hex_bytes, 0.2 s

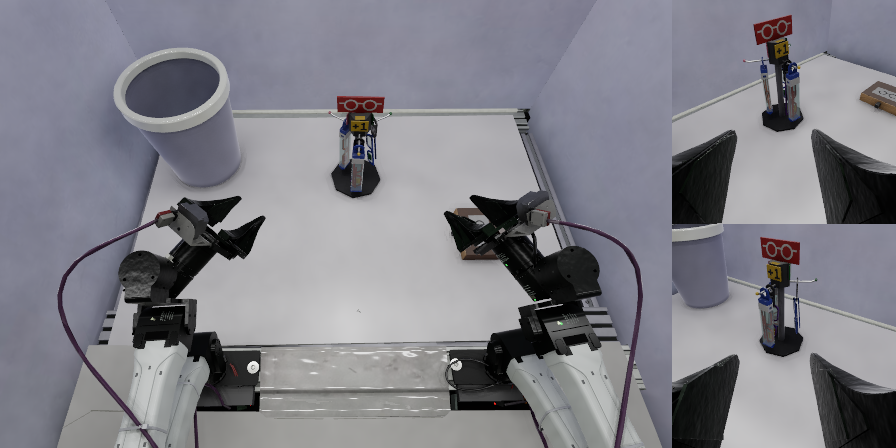R 233 564 353, -54 -15 83, 84 -2 55, 59. L -163 564 348, 63 -19 75, 77 5 -63, 60. Camera 851, 0 87 49, 100 0 0

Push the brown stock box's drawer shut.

80C7EC8078158208004CB81A7E07DA8188108054D0
